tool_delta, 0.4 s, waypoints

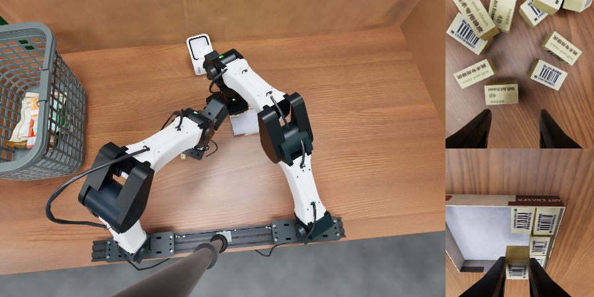R 50 767 401, 25 97 6, -20 -1 98, 19. L -100 776 269, -17 97 16, 38 -9 92, 40. Camera 824, -1 95 32, 100 1 0

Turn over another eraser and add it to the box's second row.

R500500500500500500494 L506497503501504499501
